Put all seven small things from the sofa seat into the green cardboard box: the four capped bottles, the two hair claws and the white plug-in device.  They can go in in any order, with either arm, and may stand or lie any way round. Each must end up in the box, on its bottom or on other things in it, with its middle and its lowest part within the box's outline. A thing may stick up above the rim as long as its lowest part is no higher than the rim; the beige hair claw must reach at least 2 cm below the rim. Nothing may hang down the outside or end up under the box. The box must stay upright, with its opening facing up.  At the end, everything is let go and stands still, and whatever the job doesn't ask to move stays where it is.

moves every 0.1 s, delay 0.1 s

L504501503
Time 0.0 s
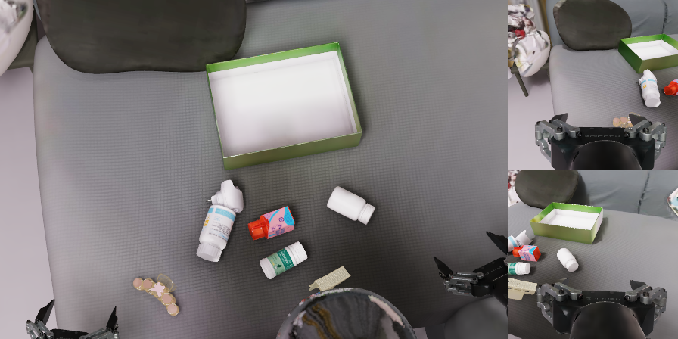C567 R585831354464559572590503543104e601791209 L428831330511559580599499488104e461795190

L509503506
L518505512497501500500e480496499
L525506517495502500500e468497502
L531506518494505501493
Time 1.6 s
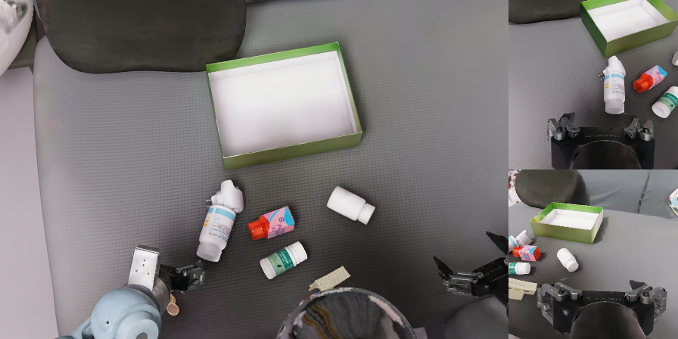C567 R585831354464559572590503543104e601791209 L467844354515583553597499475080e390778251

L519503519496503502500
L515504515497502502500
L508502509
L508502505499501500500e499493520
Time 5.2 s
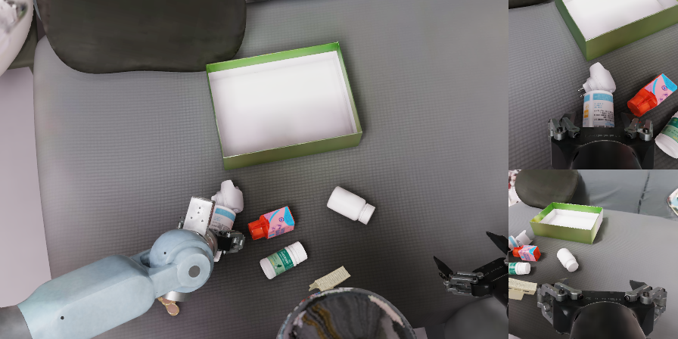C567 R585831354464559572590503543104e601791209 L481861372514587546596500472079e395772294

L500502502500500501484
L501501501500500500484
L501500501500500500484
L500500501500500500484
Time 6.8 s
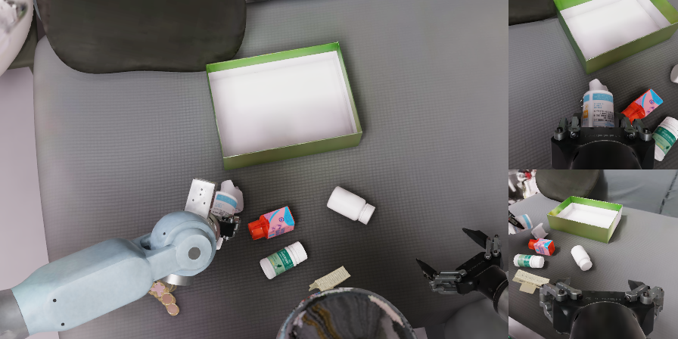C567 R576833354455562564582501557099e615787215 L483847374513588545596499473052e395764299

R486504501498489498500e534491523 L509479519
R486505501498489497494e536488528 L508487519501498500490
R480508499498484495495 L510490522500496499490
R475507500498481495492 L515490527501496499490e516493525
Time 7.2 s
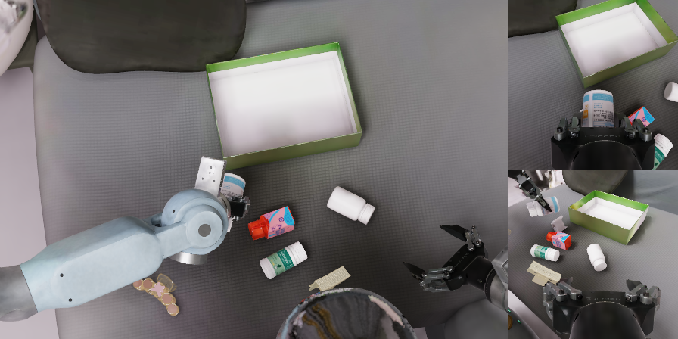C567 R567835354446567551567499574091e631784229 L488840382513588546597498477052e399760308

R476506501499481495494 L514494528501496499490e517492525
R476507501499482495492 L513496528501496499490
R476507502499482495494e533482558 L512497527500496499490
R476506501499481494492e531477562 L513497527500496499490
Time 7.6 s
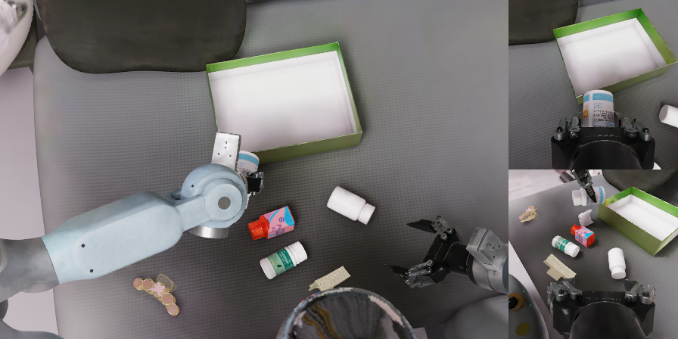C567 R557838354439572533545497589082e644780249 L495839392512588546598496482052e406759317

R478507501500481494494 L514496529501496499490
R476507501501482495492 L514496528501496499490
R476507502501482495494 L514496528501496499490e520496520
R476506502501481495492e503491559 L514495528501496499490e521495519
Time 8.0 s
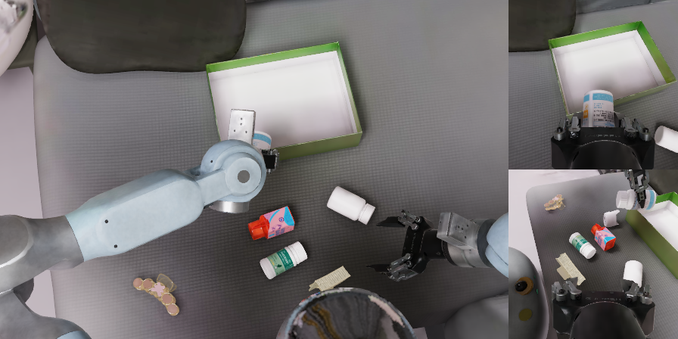C567 R548840354438576519523494597074e652775270 L500838401511587547599495487052e413760323

R477506503502482494494e494503553 L513496527500496500490
R477506504502482494492 L513497527500496499490
R473504503502482496494 L514496528501496499490
R474504505503482496491 L514497528501496499490
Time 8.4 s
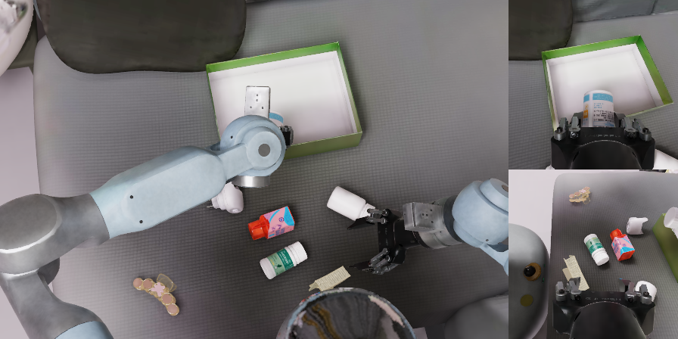C567 R537843355442581502492491599064e648779292 L507837412509587548600494493052e423759330

R474505503503482496494 L515497527500496499490
R476504503503483497500 L513498526500496499490
R479503503502486497500 L511499522501496499490
R484503503502489497500 L508500517500497499490
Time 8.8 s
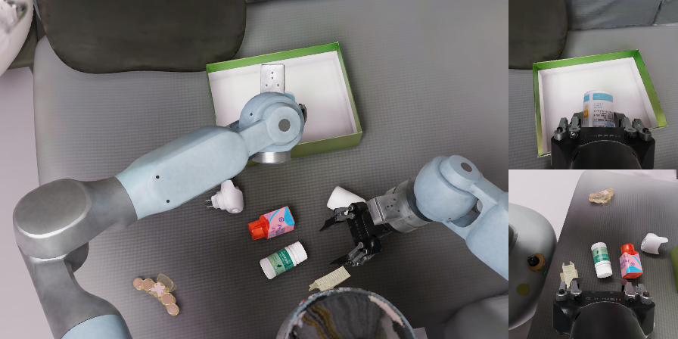C567 R529845355447584493470489595058e640787304 L512836421508587549600493497052e430759335

R486503502502492499500 L506503512
R489503502501495499500 L505505509
R491502501501496499500e495495515 L504506506
R492501501501496500500e498492514 L503505504500499500490
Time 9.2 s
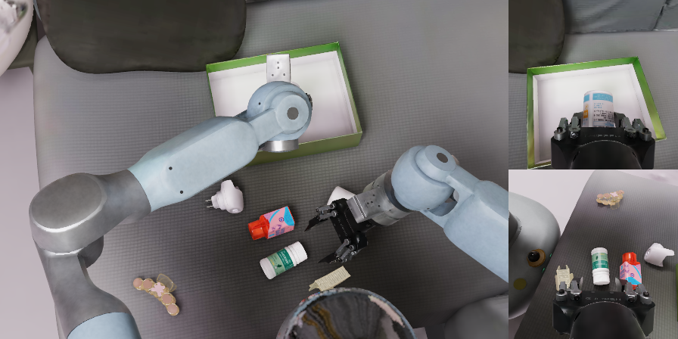C567 R523846356450586488459488590058e635789312 L514837425508587549600491499052e435760337

R496502501501497499500 L502505503e504496503
R495502501500498499500 L503504503e504495503
R494502500500498499500 L502502505
R495502501501497499500 L503502505
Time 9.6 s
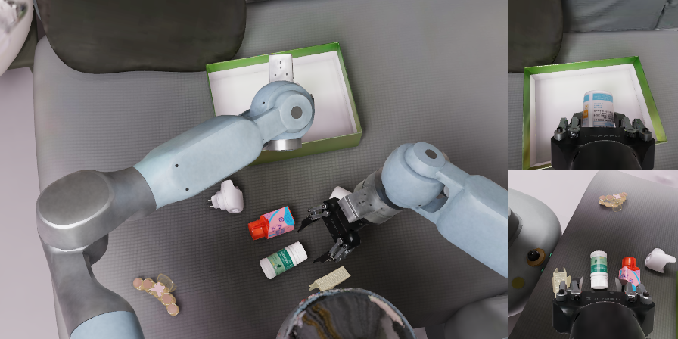C567 R521847356451586487455488589058e634788315 L515839427507587549600491500052e437759338

R496501501e499493509 L502502503
R497500501e501492507 L501502501
R501500502
hold
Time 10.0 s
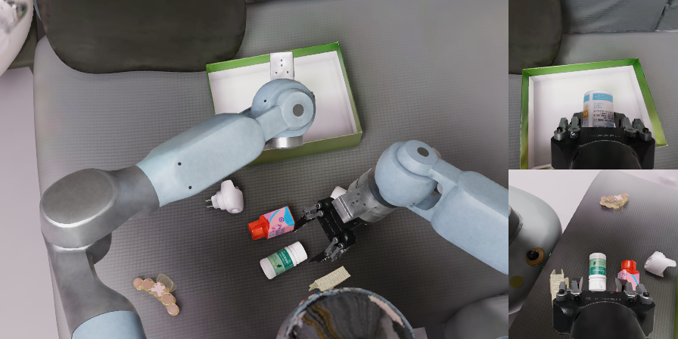C567 R520847356452587487453487587058e632787318 L515839427507587549600491500052e438760338

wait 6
R494510498500499500500 L499513500
R489520495500498500500 L498526500
R491516494 L497521498
R493514495 L498518499
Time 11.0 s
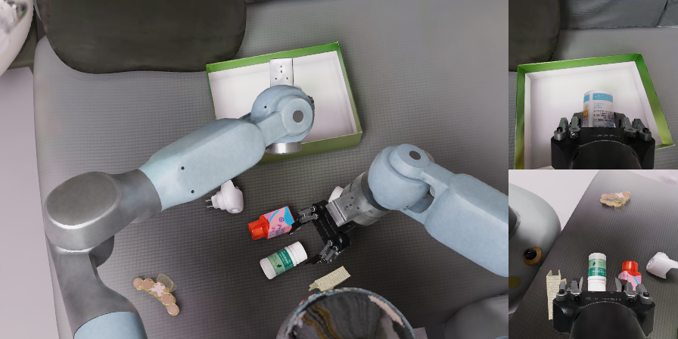C567 R517852355452587486452488587058e631789318 L515847427507587549600492500052e439762338

R491515498 L500517502
R490516494 L499522499
R495509496 L498513499
R496508497 L499509500
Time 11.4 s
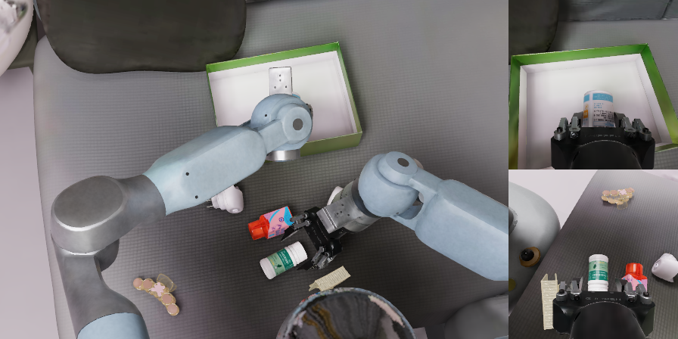C567 R515857354452587486452487587058e628792319 L515853427507587549600492500052e440766337

R495509498e497501502 L499509501
R494510496e497501502 L499510500e501510497
R495507498 L499508500e501509497
R496505499 L501507500
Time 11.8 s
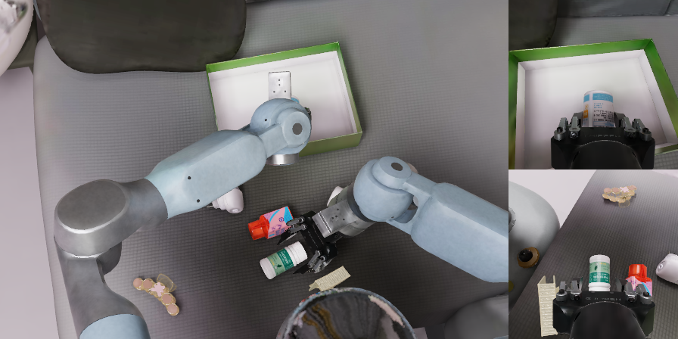C567 R513861354452587486452488587058e628792319 L515856427507587549600492500052e441768337

R496505499 L501505501
R496505498 L500505500
R497504497 L499504500
R498504498499500500492 L500504500500499499514
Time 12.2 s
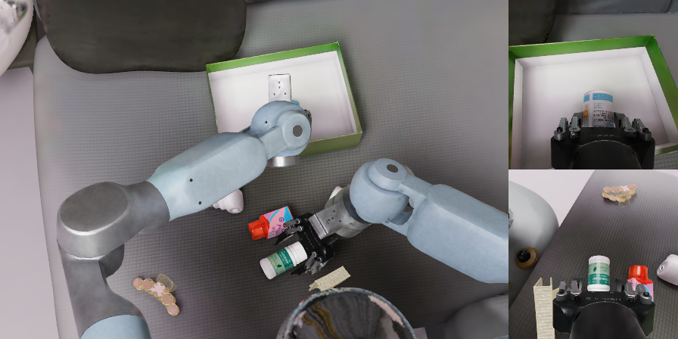C567 R512862354452587486452487587058e627793319 L515858427507587549600492500052e441769336

R498504499500500500492 L500503501501499499511
R498502498500499501484 L500502500500500500508
R498501498500499501484
R499501499500500500484
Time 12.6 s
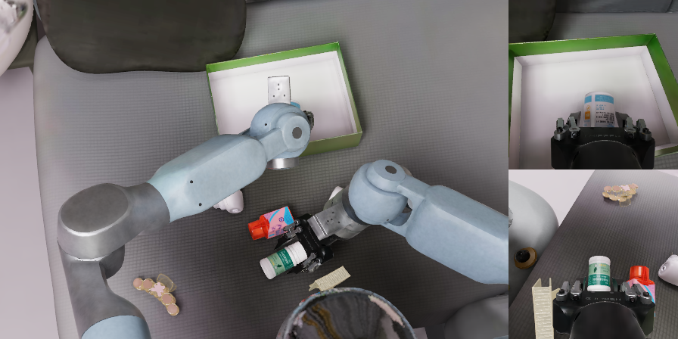C567 R511863354452586486452487587041e626793319 L515859427508587549600491500061e441770336

R499500499500500500484
R499500499500500500484
R499500499500500500492
R500489499500500500492 L497485498
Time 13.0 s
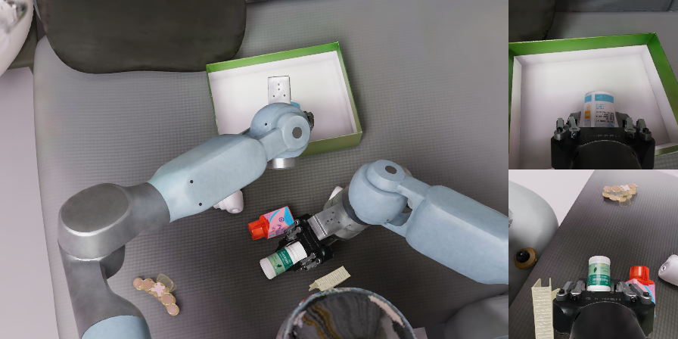C567 R511863354452586486452487587038e626793319 L515859427508587549600491500061e440769336

R500478500500500500492 L496470496
R500465507 L491462489501504500500
R500459511 L487463481501508500500
R502461518501501500490 L483475477501512500500
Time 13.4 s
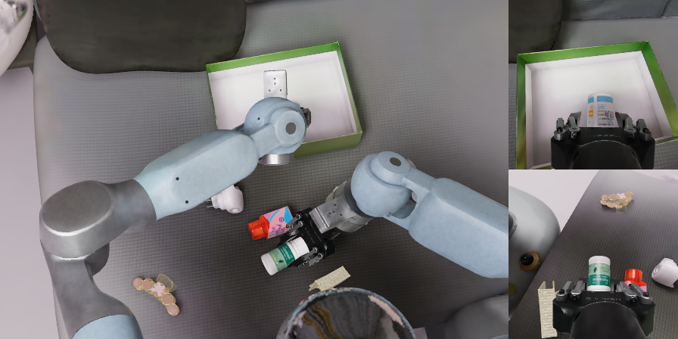C567 R512854354452587485452488587038e627791321 L512849424509587548600492497061e435765335

R503467522500502500490 L486482478501516500500
R503480516 L491492484500511500500
R504488516500502500490e502487510 L490495484500512500500
R505489517500502499490e502485511 L489495479500517500500
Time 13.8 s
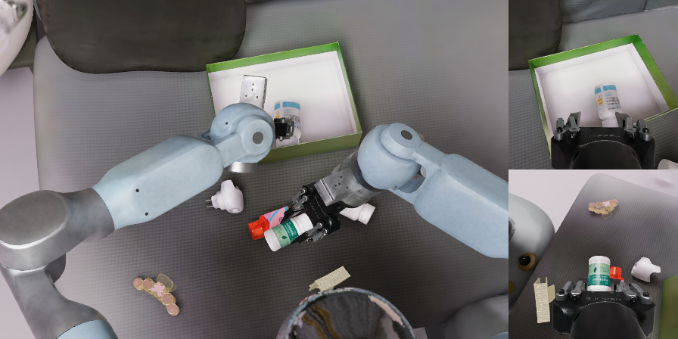C567 R513842361452586486454489588038e627786326 L507843415519587546597492475061e420757329

R506489526501503498490 L479497477500518501500e471470483
R505492524500503499490 L482497477500518501500e475467485
R505495524499503500490 L479498476501519502500
R506496525499503500490e499487511 L480499476501518501500
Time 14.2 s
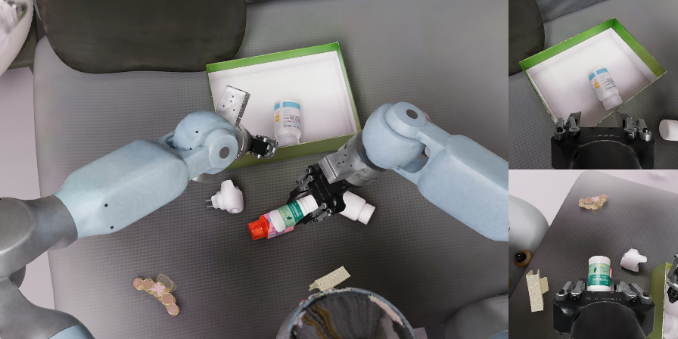C567 R516839371453587488458490590038e626782330 L499842407530587540586493450061e410748323

R505497526499503499490e498485512 L481501475500518501500e483475484
R507499527500503498490 L483500476500518501500e487470488
R506499525500503499490 L480499477501518502500
R506499524499503500490 L480500476501518501500
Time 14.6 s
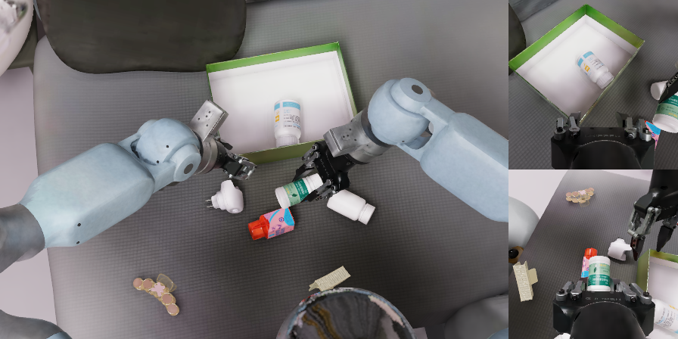C567 R519838381453588489462491592038e625778334 L492842397538587531570495428061e404740317

R506498525499503499490 L481500476500518501505
R505497526500503499490e496486512 L481500477500518501505e496474491
R505497526500503500490e496484512 L481499478501518500505e497474493
R508499526500503499490 L477500479501518501500
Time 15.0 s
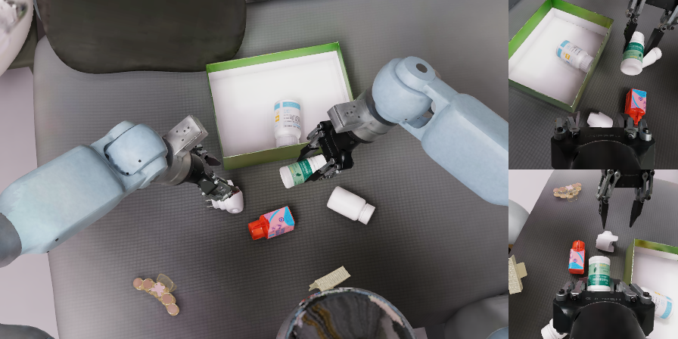C567 R521837391453588490466492594038e623775337 L485842387545587520547495412066e400733312

R507499526499503499490 L479500478501518501500
R504498525499503499490 L480499478501518501500
R506498526500503499490 L481499478501518501500
R506499525500503499490e493487511 L480500479501517500500
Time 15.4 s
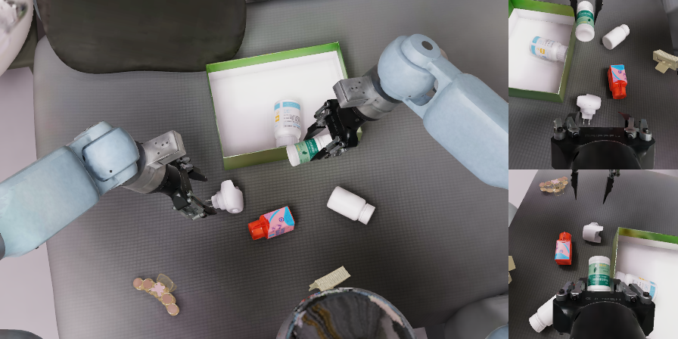C567 R524837401454588492470493595038e620772341 L478842377548587508521497402067e399728309

R506499525499503499490e493486511 L481500478500518500500
R507499526499503499490 L480500478500518501500
R506498525499503499490 L481499479501518500500e493504490
R506499525499503499490 L481500478501518500500e492506489
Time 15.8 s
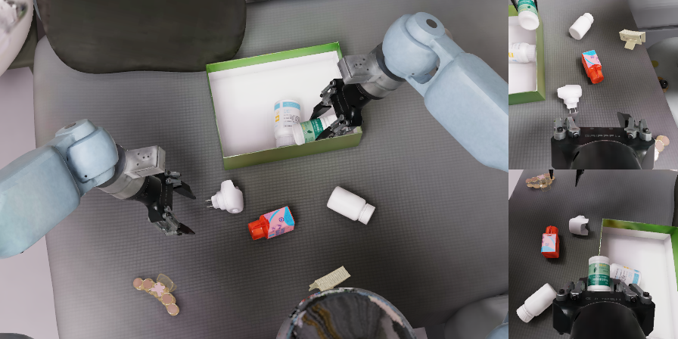C567 R527836411455589493474495597038e617768345 L470842368548588495493498400067e397726307

R505498525500503500490 L482501478501517499505
R506499525500503500490e489487510 L484500478501518499505
R507500525499503499490e487486512 L481502477501518500500
R507500527499503498490 L481502478501518500500
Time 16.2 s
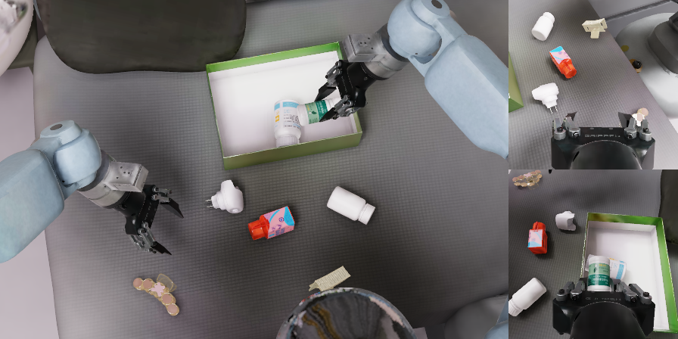C567 R530836421455589494478496597038e612766349 L463842358545587483467499406071e395727304

R506502523499503499490 L483502479501516500500
R505503519 L485503482501513500500
R505503515500502499490 L489503485500511500500e495507494
R502501509e495491505 L494502490500506500500e496507496
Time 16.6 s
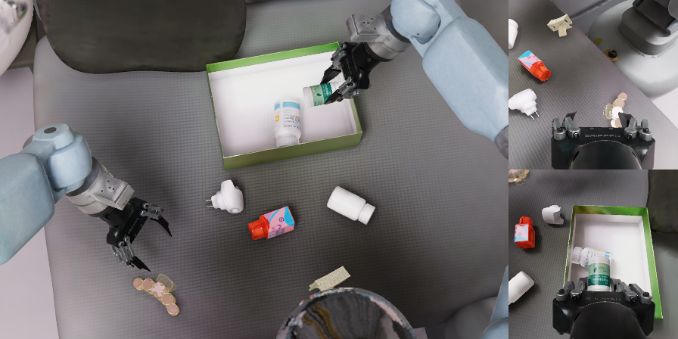C567 R532837429456590495482497598038e607763353 L456843351540588475448500415072e394728302

R501502506e496491504 L497503494500503499500
R502504506 L496505493500504499500
R501505505 L495506493500504500500
R500504504 L495506493
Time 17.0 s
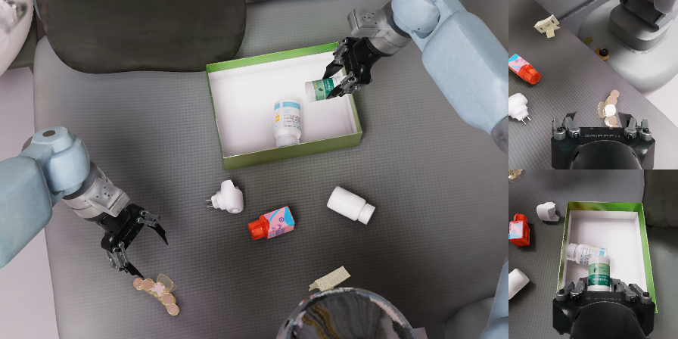C567 R533838431456590495482497598038e605761354 L454845349540588473444500417072e393729301

R500504504499501500490 L497504494500502500500
R500504503 L497504494
R499503502e497493503 L498504494500502499500
R499503502e498492503 L497505494500502499500
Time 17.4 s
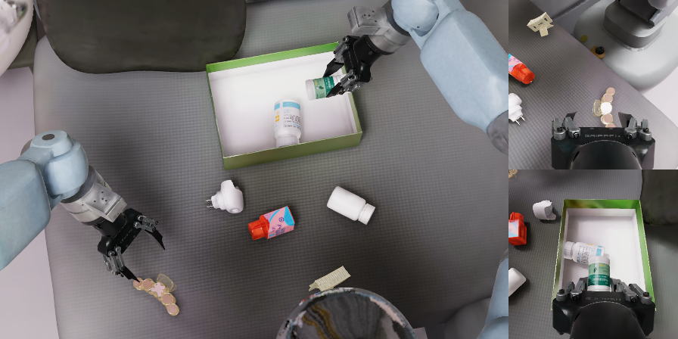C567 R532839433455589495483498599038e603761355 L453846348539588473442501419072e393729301

R501502503 L498504495
L499502497
hold
hold
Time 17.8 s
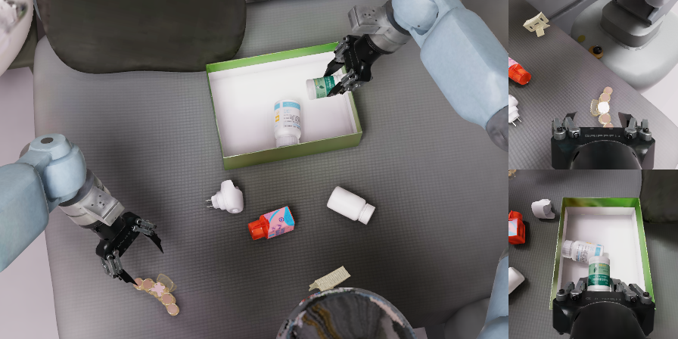C567 R533840434456590495483497599038e602760355 L452847347539588472441501419072e393730301

hold
hold
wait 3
R499513499 L504510496500501500500
R498526498500499500490 L507520492500502500500
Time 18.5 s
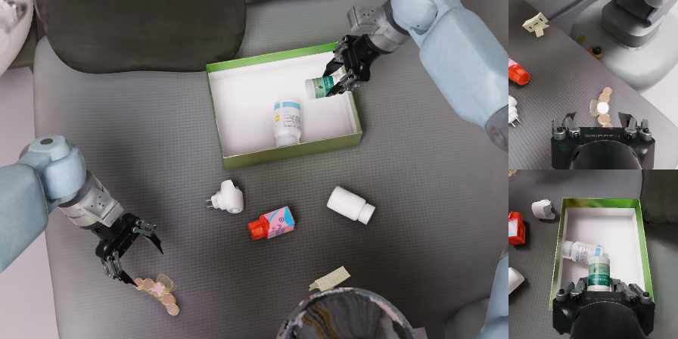C567 R532841434456590495483497598038e601760355 L453848346539588473441502419072e393731301

R499523496 L506515492
R501520498 L506513494
R501519501 L507514496
R501523498 L507515494
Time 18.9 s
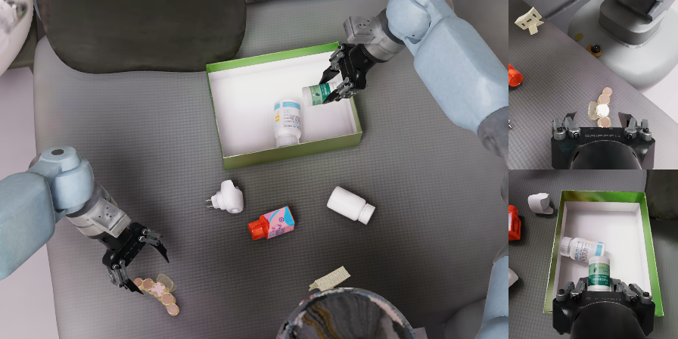C567 R532849433456589495482497598038e599763355 L455855344539588472440501420072e393733302

R502514498 L504509496
R502510500 L504508497e500509501
R501511501 L504508498e500509501
R501513499 L505508498
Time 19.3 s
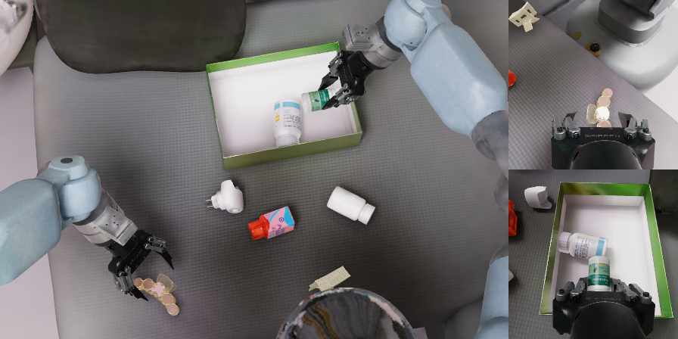C567 R532854433456590495482497598038e598766355 L457859342539588471439501421072e394736303

R502511499 L504506499
R502508500 L504505500
R501508500 L503505500
R501508499 L503505500
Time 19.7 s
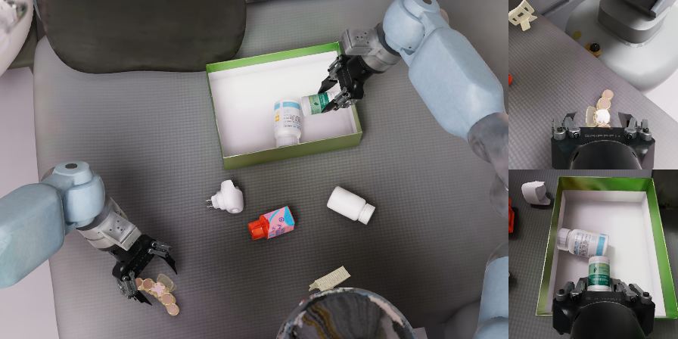C567 R532857433456590495482497598038e596767355 L458861341539587471439501420072e394737304

R501507499 L502503500
R501506499500500500514 L502502501500500501492
R501505500500500500511e500497501 L502503501500500501492
R501504499500500500508e501496501 L502502500500501500484
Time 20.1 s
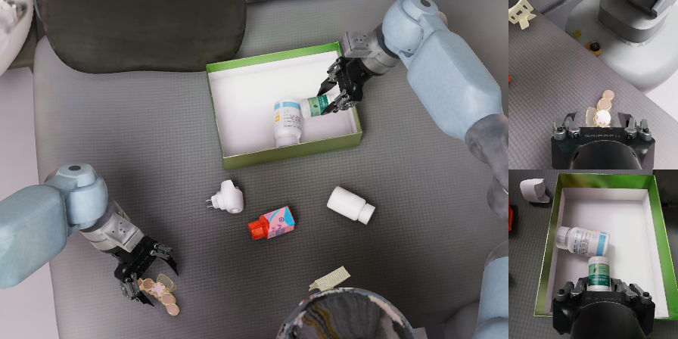C567 R532859433455589494482497598043e596767355 L458862341539588471440501420068e394738304

R503502500 L501501500500501500484
L500500501500500500484
L500500501500500500484
L500500501500500500484
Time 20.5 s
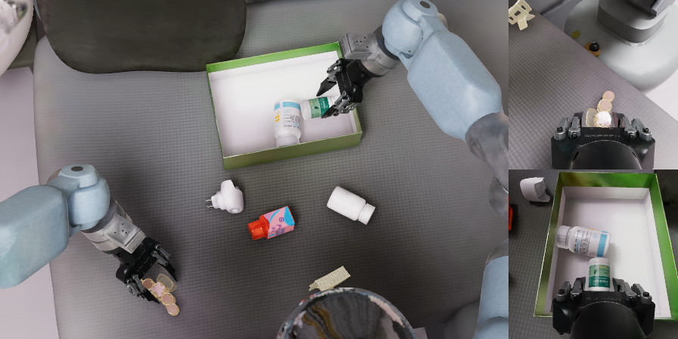C567 R532859433456589494482497598048e596767356 L459863340538588471439501421044e394738305

L500500501500500500484
L500500502500500500484
L500500502500500500492
L500500501500500500492
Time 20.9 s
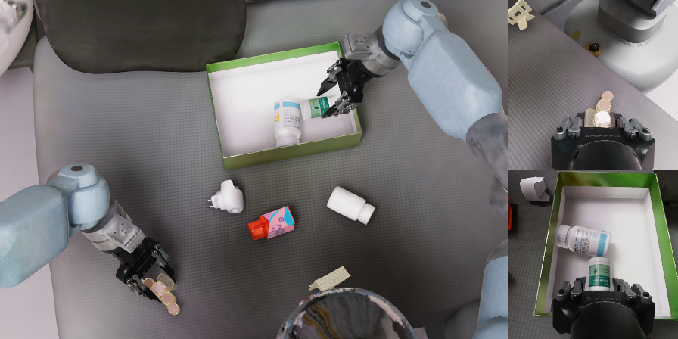C567 R532859433456589495482497598048e597766355 L459863340539587471439501421042e394738304

R500490499 L500485503500500500492
R500479498 L501470505
R500468491 L506457517501498500490
R500464482 L511452526501497500490
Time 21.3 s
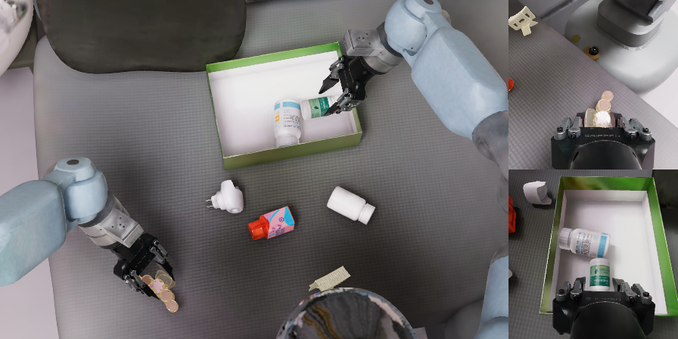C567 R533853431456590495483497599048e601764355 L459853342539587470440499420042e394735303

R499476482500497501500 L509466525502496500490e500494499
R496488487500496501500 L506483518502496500490e499502499
R497496491 L503494509500496500490
R500497494 L503495508
